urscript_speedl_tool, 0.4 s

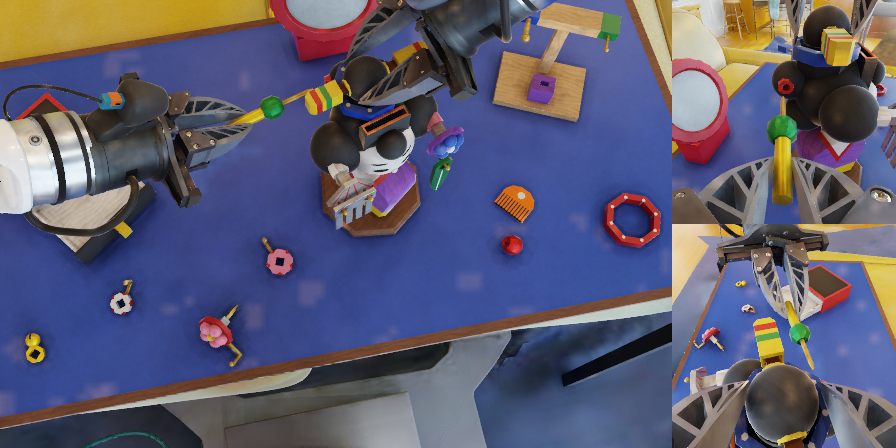R 32 598 368, -74 65 -18, -24 0 97, 45. L -100 650 345, 80 42 43, 48 -1 -88, 11. Camera 1036, 0 94 34, 100 0 0

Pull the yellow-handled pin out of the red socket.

speedl(in_tool([0.000, 0.000, 0.000, 0.00, 0.00, 0.00]), a=5) # right
rq_move(241) # right
speedl(in_tool([-0.005, -0.005, -0.007, 0.00, 0.00, 0.01]), a=5) # left
rq_move(255) # left
